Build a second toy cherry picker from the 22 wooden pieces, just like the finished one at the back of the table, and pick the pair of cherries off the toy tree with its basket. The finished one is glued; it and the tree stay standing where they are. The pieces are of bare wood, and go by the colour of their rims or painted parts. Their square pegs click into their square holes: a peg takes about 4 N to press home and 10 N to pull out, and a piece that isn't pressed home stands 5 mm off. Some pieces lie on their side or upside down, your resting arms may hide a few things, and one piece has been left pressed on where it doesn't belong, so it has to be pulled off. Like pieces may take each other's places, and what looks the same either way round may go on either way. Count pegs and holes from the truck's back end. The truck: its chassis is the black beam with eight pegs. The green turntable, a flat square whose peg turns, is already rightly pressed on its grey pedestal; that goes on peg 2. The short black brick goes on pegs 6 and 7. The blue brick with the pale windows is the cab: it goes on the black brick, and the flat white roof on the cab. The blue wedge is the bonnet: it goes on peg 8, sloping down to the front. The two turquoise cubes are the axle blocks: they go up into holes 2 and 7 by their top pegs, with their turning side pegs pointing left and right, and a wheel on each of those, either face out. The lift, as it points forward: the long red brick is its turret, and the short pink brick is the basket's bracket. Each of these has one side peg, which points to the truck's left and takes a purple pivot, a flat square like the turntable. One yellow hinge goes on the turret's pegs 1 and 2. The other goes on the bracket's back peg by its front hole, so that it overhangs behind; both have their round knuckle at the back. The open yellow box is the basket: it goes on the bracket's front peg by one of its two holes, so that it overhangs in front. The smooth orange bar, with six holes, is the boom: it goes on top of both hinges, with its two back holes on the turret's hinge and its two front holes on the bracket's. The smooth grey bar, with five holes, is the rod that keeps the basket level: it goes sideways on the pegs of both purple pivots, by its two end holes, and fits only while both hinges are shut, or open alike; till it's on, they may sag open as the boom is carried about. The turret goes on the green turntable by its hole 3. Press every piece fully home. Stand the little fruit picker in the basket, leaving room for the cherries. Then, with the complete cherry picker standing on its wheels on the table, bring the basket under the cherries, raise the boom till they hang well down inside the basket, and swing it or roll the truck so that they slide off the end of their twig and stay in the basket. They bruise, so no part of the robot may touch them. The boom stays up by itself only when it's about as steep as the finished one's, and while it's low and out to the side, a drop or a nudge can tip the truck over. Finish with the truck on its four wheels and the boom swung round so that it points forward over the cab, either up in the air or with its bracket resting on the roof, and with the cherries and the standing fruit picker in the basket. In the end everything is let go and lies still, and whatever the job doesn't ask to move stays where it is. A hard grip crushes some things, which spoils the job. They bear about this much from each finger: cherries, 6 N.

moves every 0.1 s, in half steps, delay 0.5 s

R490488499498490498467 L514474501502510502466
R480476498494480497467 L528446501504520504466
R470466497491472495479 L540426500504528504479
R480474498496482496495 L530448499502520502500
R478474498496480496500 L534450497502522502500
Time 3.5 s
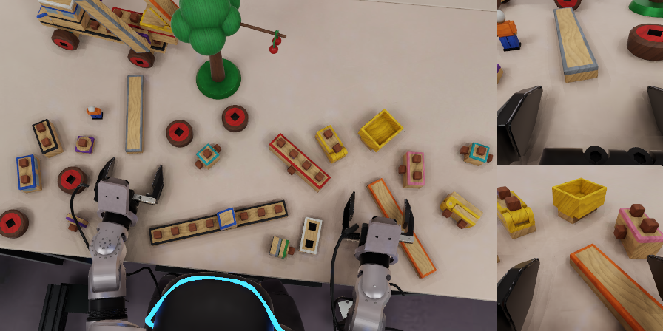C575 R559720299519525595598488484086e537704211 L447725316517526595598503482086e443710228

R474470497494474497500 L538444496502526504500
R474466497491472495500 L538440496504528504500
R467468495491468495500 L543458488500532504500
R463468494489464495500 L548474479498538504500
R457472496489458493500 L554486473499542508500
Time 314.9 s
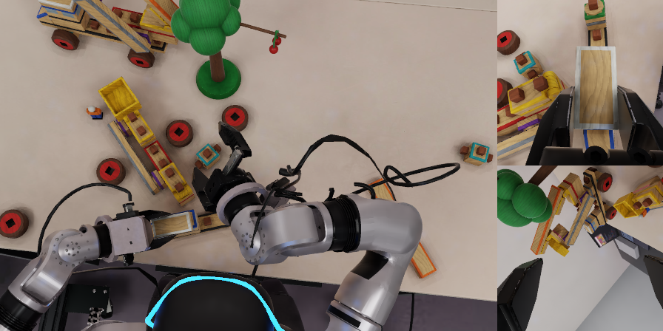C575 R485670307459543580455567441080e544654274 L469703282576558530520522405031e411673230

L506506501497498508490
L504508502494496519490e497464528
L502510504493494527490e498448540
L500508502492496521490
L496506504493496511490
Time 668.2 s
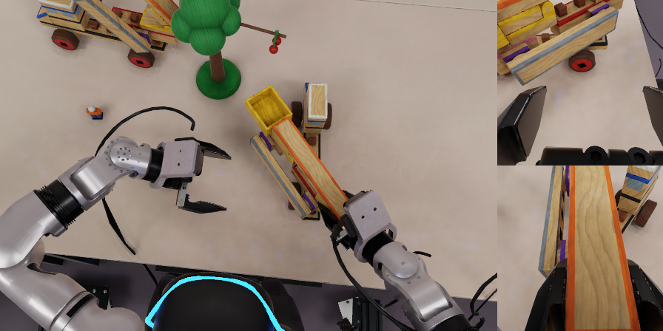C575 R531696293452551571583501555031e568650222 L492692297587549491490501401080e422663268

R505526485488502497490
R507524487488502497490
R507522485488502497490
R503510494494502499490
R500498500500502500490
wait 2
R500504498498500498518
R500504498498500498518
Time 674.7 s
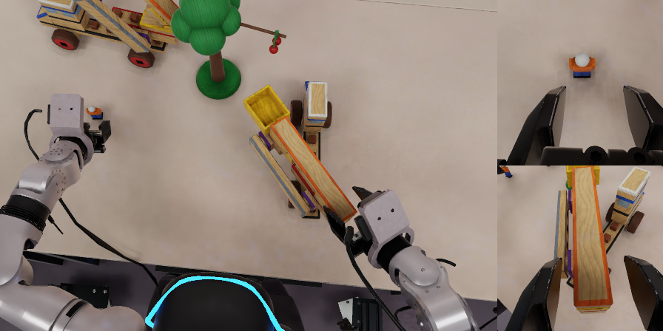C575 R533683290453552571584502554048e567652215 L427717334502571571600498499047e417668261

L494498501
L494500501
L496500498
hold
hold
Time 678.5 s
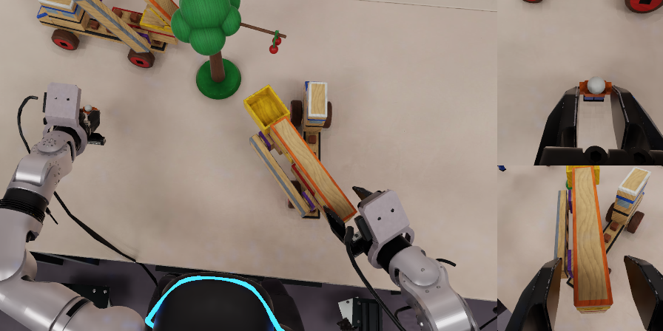C575 R533683290453552571584502554048e567652215 L428712336511568573598502482024e418666262

L540498458500548502490
L540498458500548502490
L540498456500548502490
L538500456500548502490
L538500456500550504490
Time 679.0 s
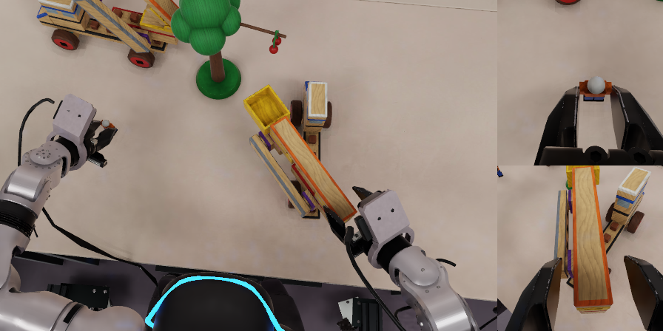C575 R533683290453552571584502554048e567652215 L438710327536569563586502449024e416663257

L536500456500548504490
L536500456498548502490
L538498456498548502490
L538500456500548502490
L538504456500548502490
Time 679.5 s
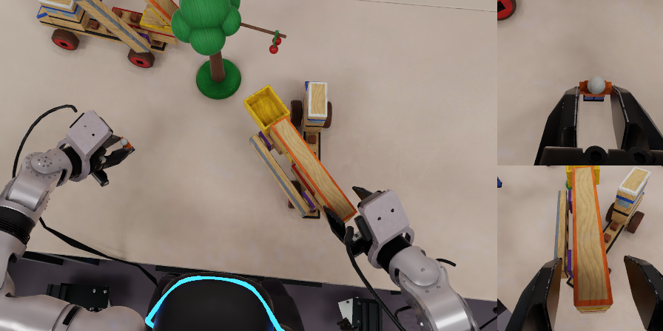C575 R533683290453552571584502554048e567652215 L447709318556569546562502422024e415662256

L540508456500550502490
L538518456500550502490
L538522456500548502490e508530515
L534542460500544502490e510540517
L529554467502540502490
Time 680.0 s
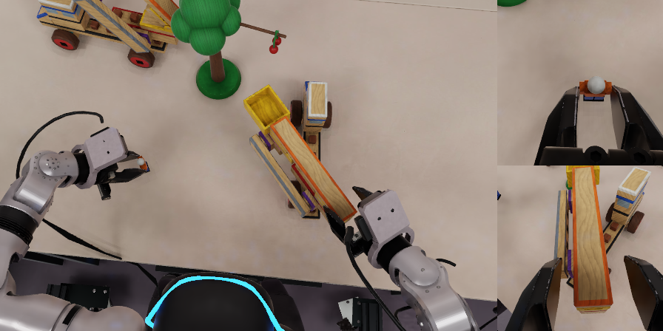C575 R533683290453552571584502554048e567652215 L455710309567570523531502405024e415663257

L518540484504528500490
L505530491502514502490
L498522496
L500520496
L500518498
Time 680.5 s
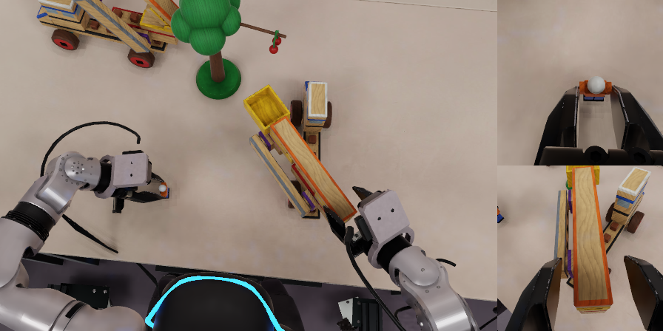C575 R533683290453552571584502554048e567652215 L464717299571571497495500400024e417668260

L498518496
L495520494
L493520493494498503490
L493520493494498503490
L493518493494496505519
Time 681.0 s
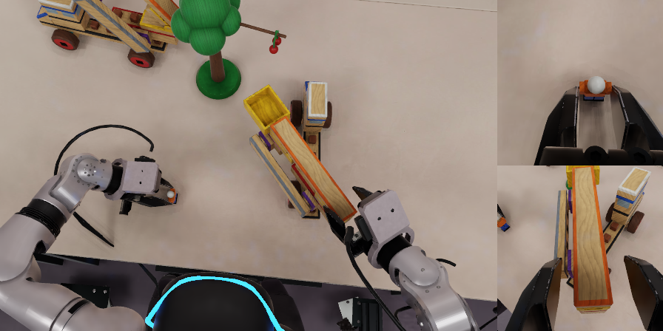C575 R533683290453552571584502554048e567652215 L466721298571570494488503401024e418672262

L493518493492496505519
L493516491492498505516
hold
hold
hold
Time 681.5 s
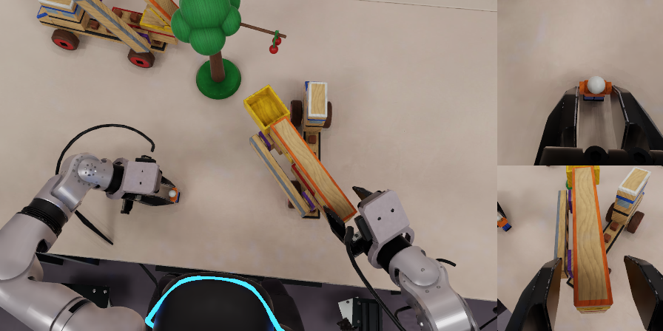C575 R533683290453552571584502554048e567652215 L466721299572569494488505401026e419673262

hold
L500488500
L502478502
L502454502
L504436504
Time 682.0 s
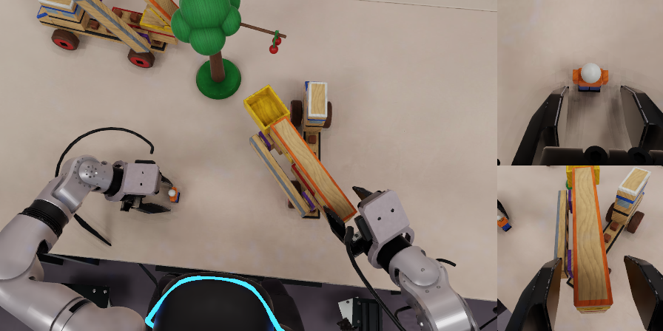C575 R533683290453552571584502554048e567652215 L464724298570571493489501401042e419673262

L528440497509486491492
L557454490514476482492
L569466485518468476495
L569472485517466474500
L557480488517464474500
L549484487516464476500
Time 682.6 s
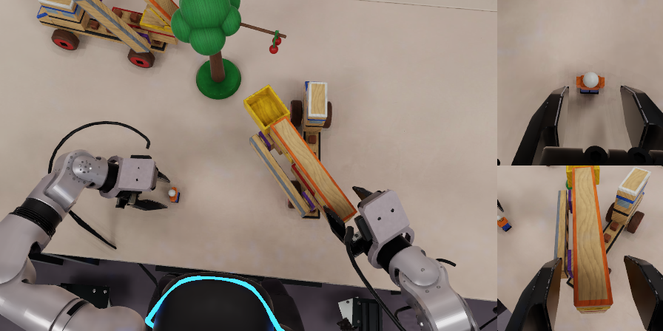C575 R533683290453552571584502554048e567652215 L465715298570571496492502400040e417669260

L541488490516464476500
L537492488514464477500
L527496487512462477500
L519496486512462479500
L505494487510462481500
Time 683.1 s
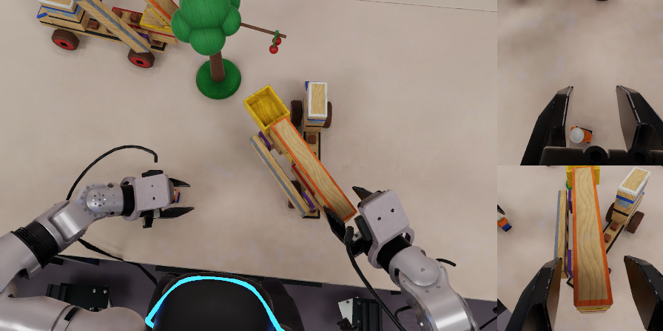C575 R533683290453552571584502554048e567652215 L477711295578558524519514403035e414666254

L499494490508462481500
L493494491506460481500
L491496489506460481500
L489496489506460483500e500538478
L487496487506460483500e502544476
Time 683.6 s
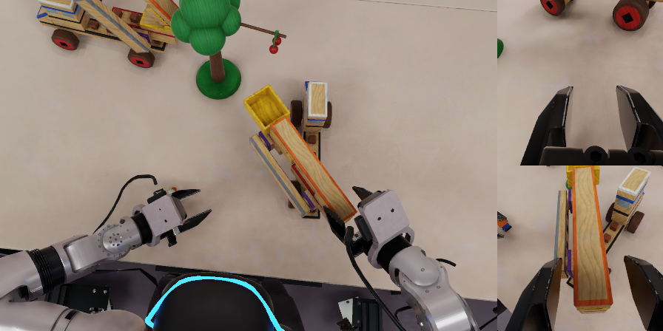C575 R533683290453552571584502554048e567652215 L481710294574543552550517415035e413669251

L479496490507460485500
L473496491509460487500
L465504487505458487500
L462510482501458488500
L458514482499460490500
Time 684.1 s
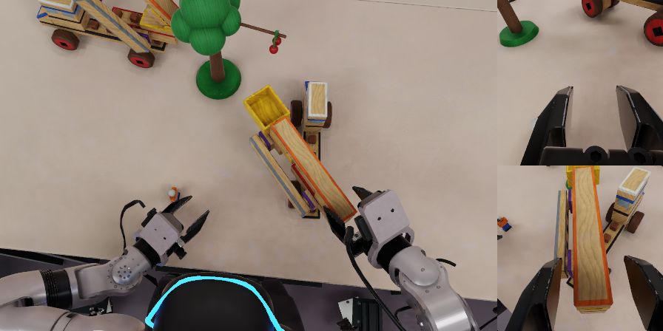C575 R533683290453552571584502554048e567652215 L478711292557533575577511437035e413675248

L462512484501464490500
L472510485501472492500
L481510494499480494500
L488510499499486494500
L492510503500490496500
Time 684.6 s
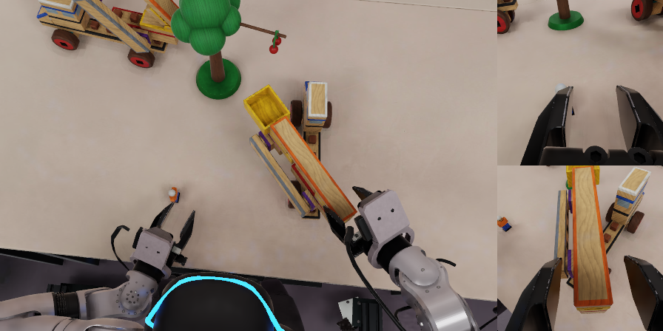C575 R533683290453552571584502554048e567652215 L469712291531527591594506466035e414682242

L492510505498490496500
L492510503498490496500
L494510503497490494500
L494510503497490494500
L498506500498494496500
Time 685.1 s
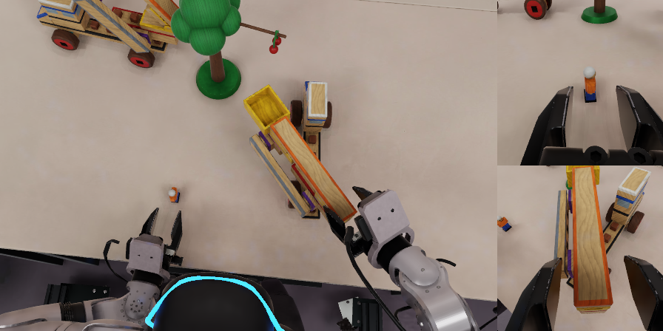C575 R533683290453552571584502554048e567652215 L464715291517525595598503482035e415686239

L502502496
L505500493
L507502493
L507502493
L507502493
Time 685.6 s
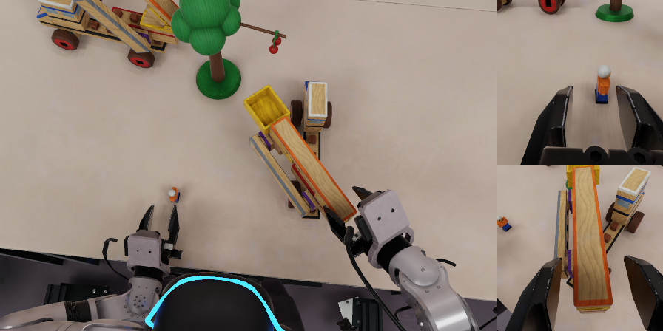C575 R533683290453552571584502554048e567652215 L461716293509525596600501490035e416689239

L505500493
L505500493
L504500496
hold
hold
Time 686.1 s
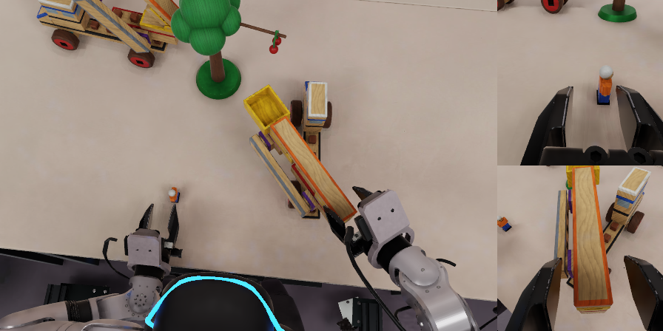C575 R533683290453552571584502554048e567652215 L461717293509525596600501491035e417689239

hold
L507500507500506498500
L514500515500512496500
L512502523500510496500
L506506521
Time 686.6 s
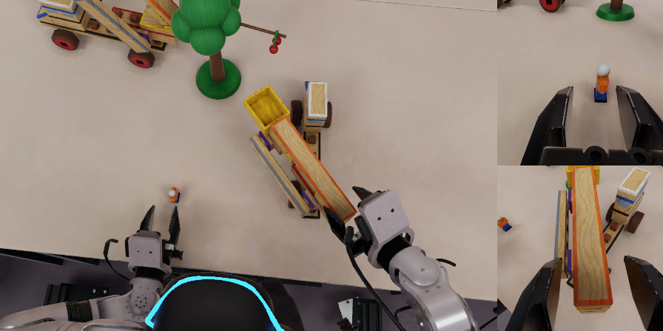C575 R533683290453552571584502554048e567652215 L462717293510526596599500490035e417689240

L504506522500502498500
L502504518
L500502518
L500502518
L500502516
L497502514
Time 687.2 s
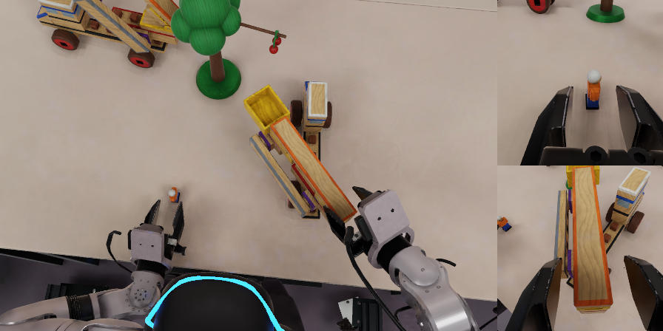C575 R533683290453552571584502554048e567652215 L465717296516526595599498484035e417689241

L497500512
L497500510500498500464
L499498506500498500464
L499498506502498500479
L499498506502500500488
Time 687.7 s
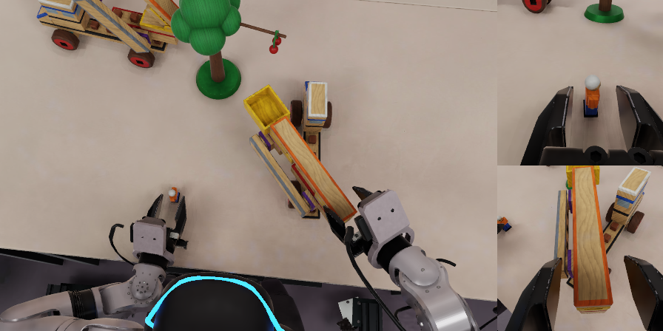C575 R533683290453552571584502554048e567652215 L465718298517526595599497484035e418690243

L497498506502500500488
L496498504500500502488
L498498502
hold
hold
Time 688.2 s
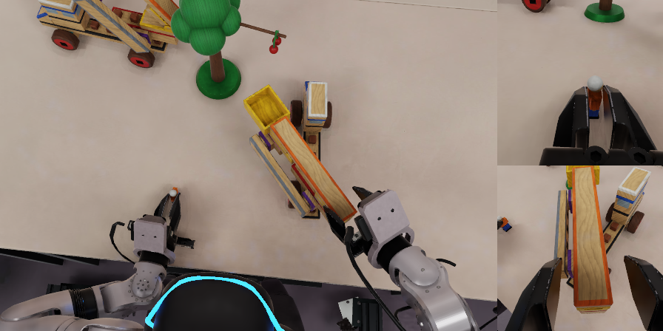C575 R533683290453552571584502554048e567652215 L465718299516526595599497484012e418690243

hold
hold
L503456508502502502490
L509412513504504502490
L518384522504508504490
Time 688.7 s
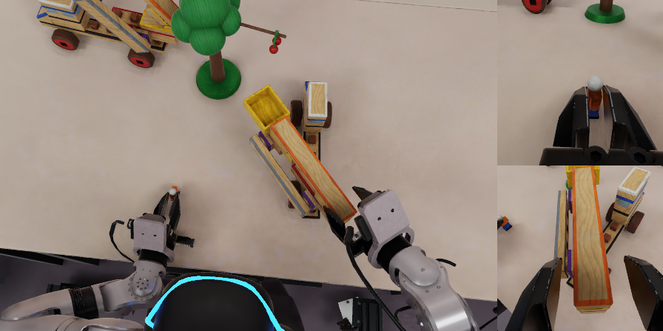C575 R533683290453552571584502554048e567652215 L465718299516526595599498484012e417688244

L529386525504510504490
L529390529503512508490
L529392531503512508490
L527394531503512510490
L527396533501512508490
L533410547501516510490
L542424560501520510490
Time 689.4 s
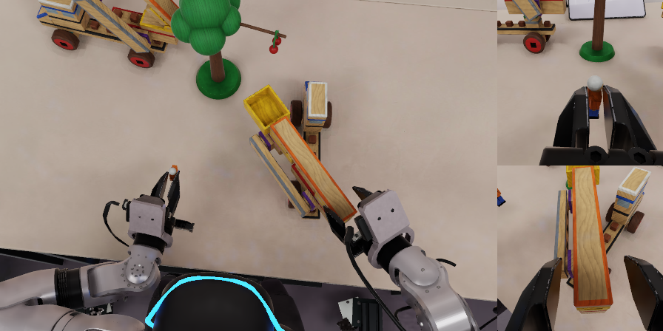C575 R533683290453552571584502554048e567652215 L469695305521520596597502478012e415678252

L547460570501520510490e533502553
L547484572501520510490e537516551
L543498572501520508490
L547490566503524506490
L558496556498530502490
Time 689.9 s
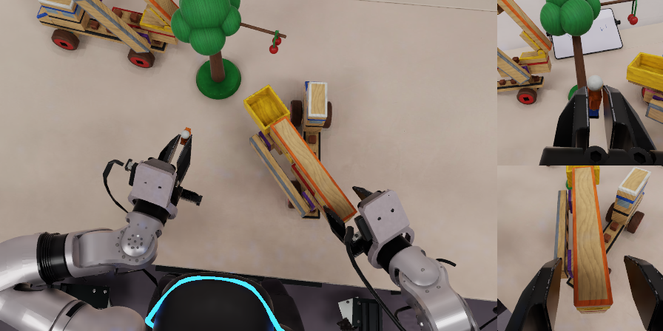C575 R533683290453552571584502554048e567652215 L478671314534517593593511464012e418667262

L540494538498522500490
L539496526496522498490
L546494515494528497490
L557498504491536493490
L548502495489532493490
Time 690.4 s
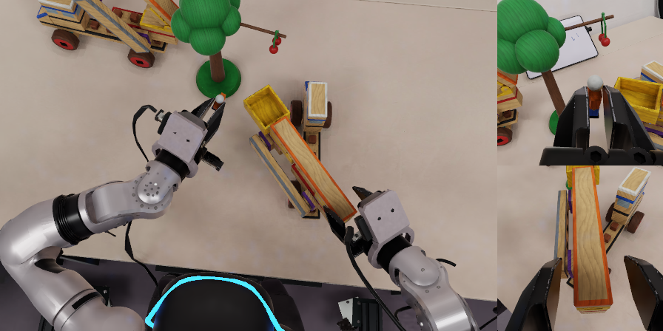C575 R533683290453552571584502554048e567652215 L492670326553521582582513444012e426669272

L532498495493522493490
L523498494497516492490
L516500496499512494490
L514504499499510494490
L512504501500508496490
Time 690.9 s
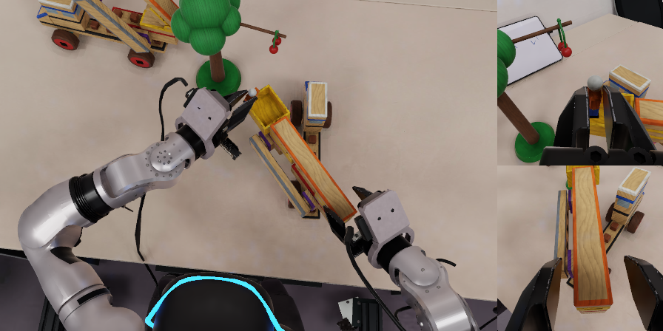C575 R533683290453552571584502554048e567652215 L502673327570526566567506426012e431669276

L510502501500506496490
L508500501502506496490
L508500501502504496490
L508498501501504494490
L506494503502504496490
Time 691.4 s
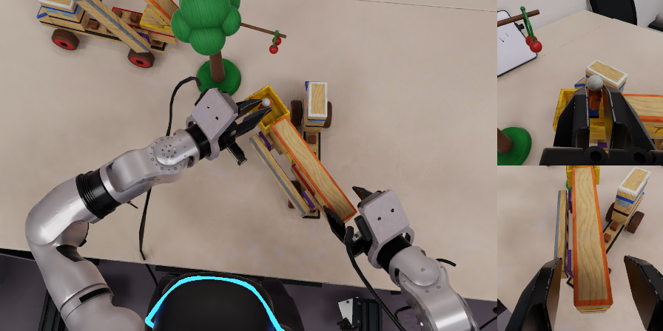C575 R533683290453552571584502554048e567652215 L506677325578526557559501419012e433671277

L503490506
L501488508
L501486506
L501484506
L501484506
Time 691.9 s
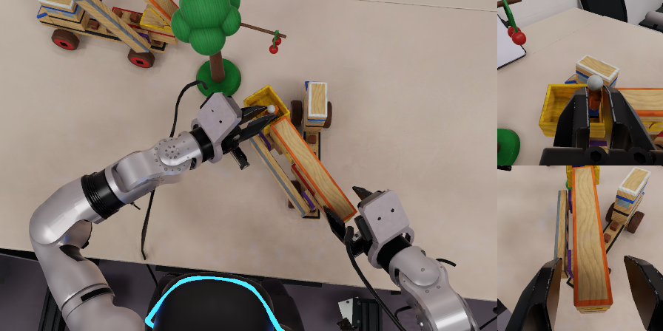C575 R533683290453552571584502554048e567652215 L508679323581526553555499417012e433673277

L501486506
L500488504
L500492502
L500494502
hold
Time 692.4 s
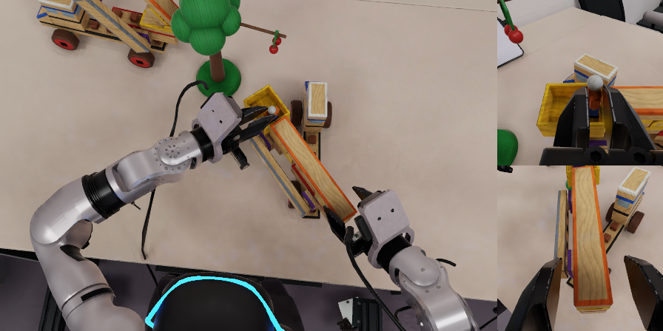C575 R533683290453552571584502554048e567652215 L508679324581526553555499416012e433673277

hold
hold
hold
L500500496
L497500492498502502490
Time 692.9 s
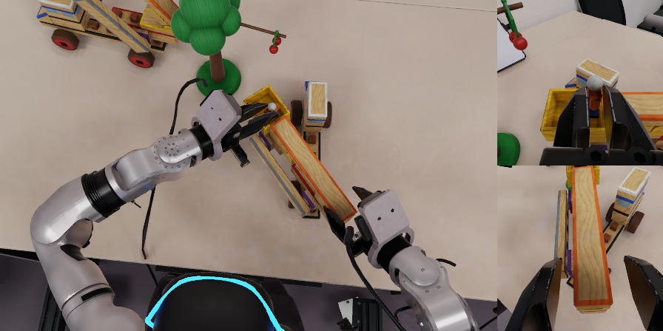C575 R533683290453552571584502554048e567652215 L508678324581525553555500417012e433672277

L497508492
L498520496
L500526498
L500530500
L500528500
L500524500
L500520498
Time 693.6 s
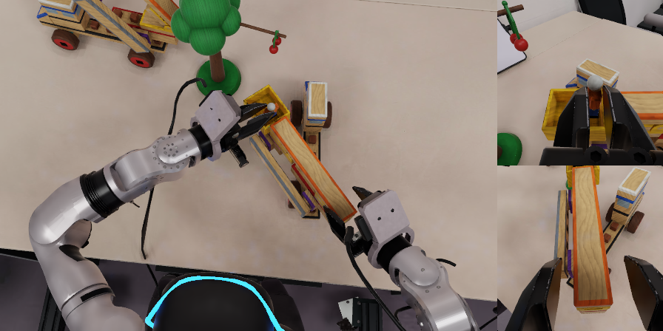C575 R533683290453552571584502554048e567652215 L508678324581525553555500416012e433673277

L500518498
L500516498
L500514498
L498512498
L498510498
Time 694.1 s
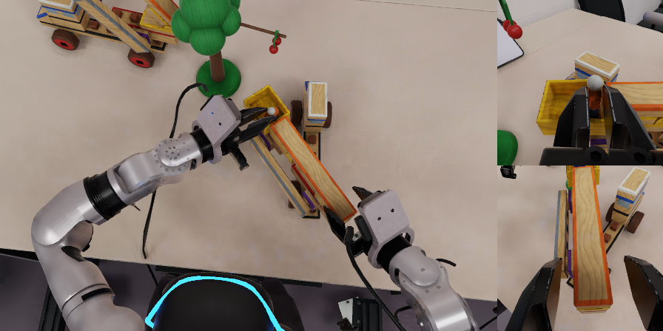C575 R533683290453552571584502554048e567652215 L508682324581525553555500416012e433675276

L498510498498500500514
L498510498498500502511
L498506500498500502509
L500504500
hold
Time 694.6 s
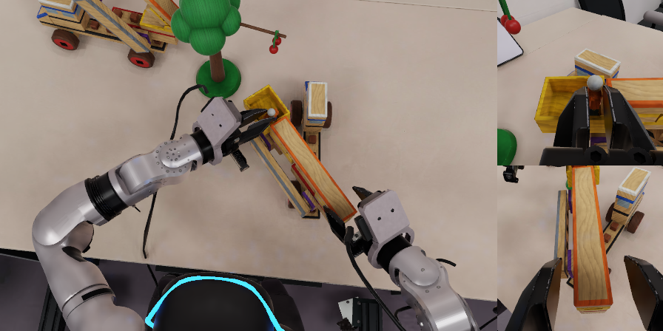C575 R533683290453552571584502554048e567652215 L508683324581525553555500416012e433675276

hold
R519492494515504505500 L496490496
R541486490529508509500 L491480493
R535492484538504514500 L482460486
R509504485538494516500 L478442482
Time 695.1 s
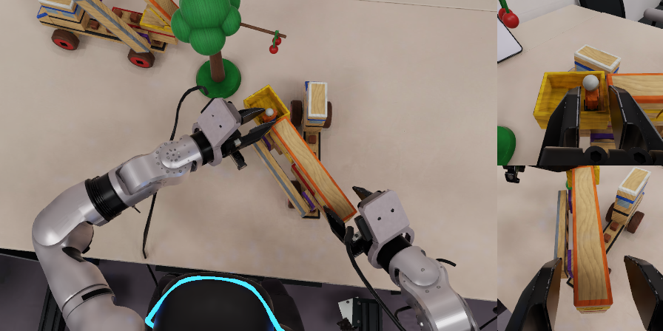C575 R533683290453552571584502554048e567653213 L508684324581526553555500416022e433675276

R476526500532488517500 L455456492507494487500
R459540512523486514500 L444478504512492479500
R453546517515486511500 L441488512518490476500
R473536509507494507500 L465480508517494484500
R484522502 L471480507515496486500
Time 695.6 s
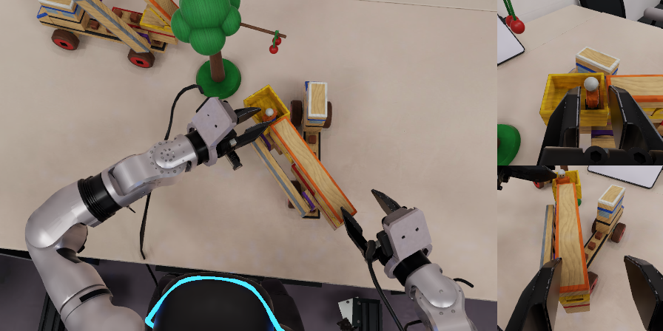C575 R539680288453533582587500549048e565658207 L505679322581527553555501416022e430674274

R494510497 L473488507511496487500
R494502499 L467492509511494487500
R494500499 L471490509511494489500
R494500499 L477490506509496491500
R494498499 L481494506507496493500
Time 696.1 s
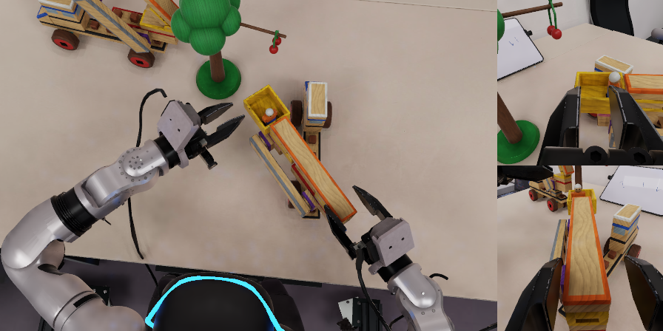C575 R533687291446518582584500555048e566665209 L495677323580513559560500420022e423674268

R496498500 L481496506505496493500
R496498500 L479496506505496493500
L479496506505496493500
L484496504506498495500
Re502490504 L490496503
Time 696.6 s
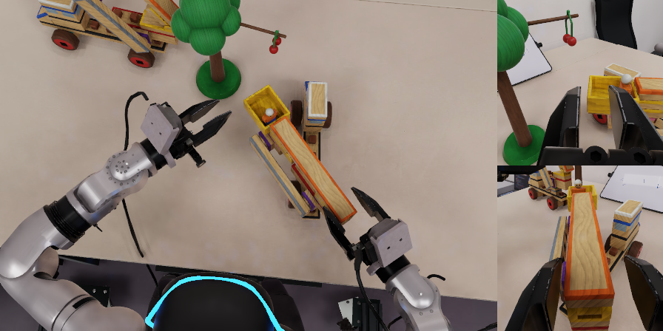C575 R533687291446518582584500555048e566666209 L489676325578504562562499422022e421676265

Re502490504 L494496501
L496498500
Le500510496
R504502500
R502502500
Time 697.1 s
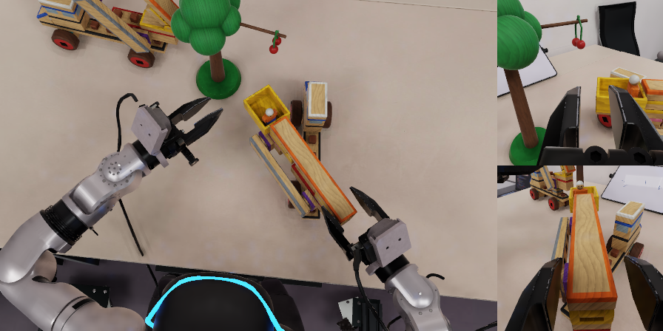C575 R532687291445518582583499556048e566665209 L486676325577500563563499423022e421677263

hold
hold
hold
R495504509
R489506515498500498500
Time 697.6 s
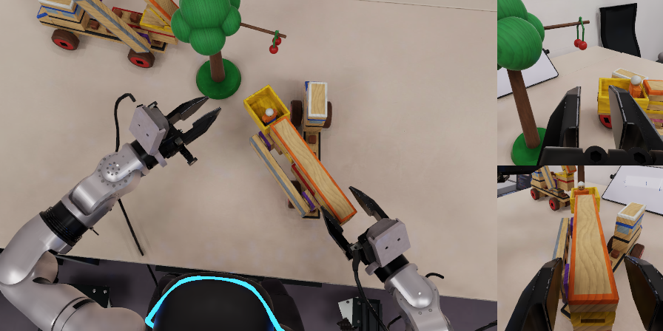C575 R532687291445518582583499556048e567665210 L486676326577499564564500423022e421678263

R486510520
R488510519
R488508517
R493508513
R493506511
R493504513
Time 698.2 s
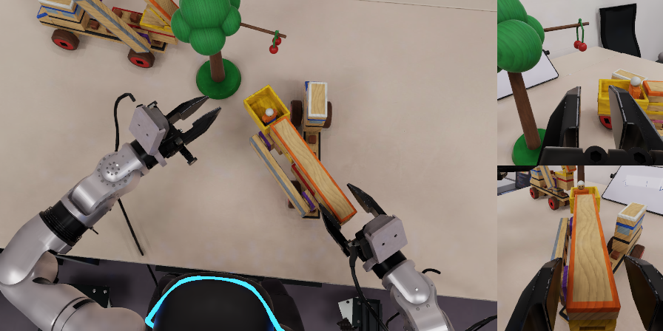C575 R531687293445519581583497556048e567664212 L486676325577499564564500423022e421678263

R491504513
R495504511
R497504506
R498502504498500500460
R498500502498500500460
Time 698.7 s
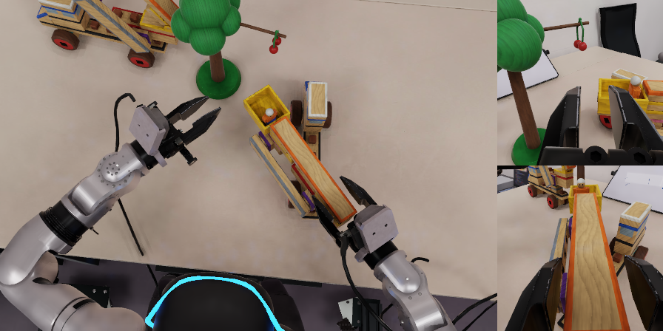C575 R529688296445520581583498556048e569664217 L486676325577499564564500423022e421678263

R498498502500500500464
R500498502500500500469
R500498502500500500469
R500498500500500502469
hold
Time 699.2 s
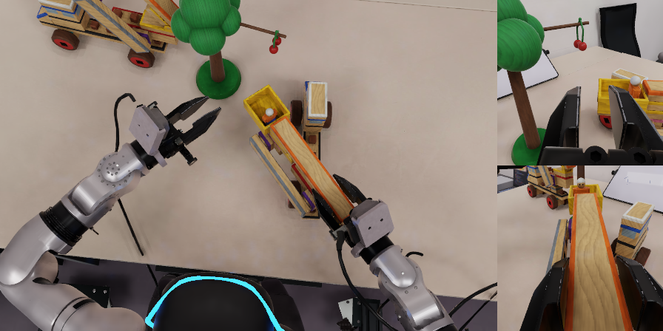C575 R528689297445520581583498556032e569665219 L486676325577499564564500423022e421678263

hold
hold
hold
R501500508
R499500514502504500490
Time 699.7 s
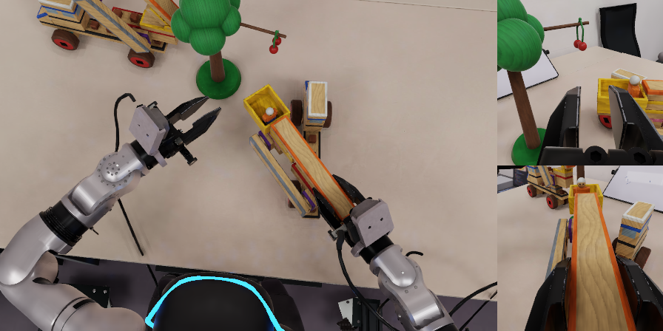C575 R528689297446520581583499556032e569665219 L486676325577499564564500423022e421678263

R500500520
R500500522502506502490
R501500528502506502490
R501500532502506504490
R501500534502508504490
R502500536502508504490
R501498534502506502490
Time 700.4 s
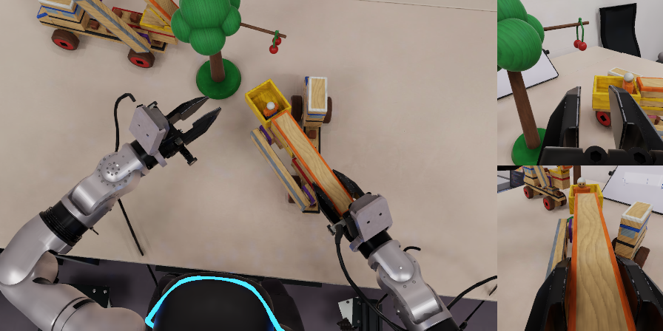C575 R528689300447520582584498554032e570666222 L486676325577499564564500423022e421678263

R501498530502506502490
R500498522
R500498518
R500498516504502500490
R500498516
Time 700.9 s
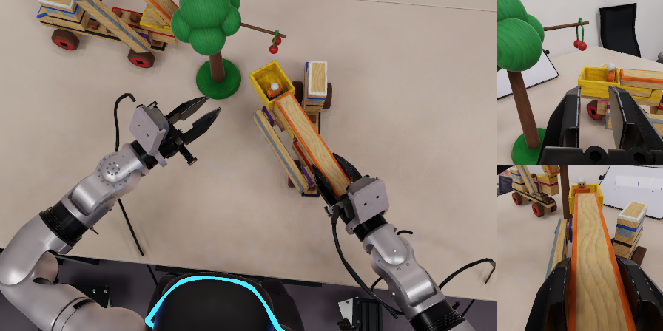C575 R528689308451518585587499550031e570671227 L486676325577499564564500423022e421678263

R499496512
R497496512502502500490
R497496514
R497496510
R498496504
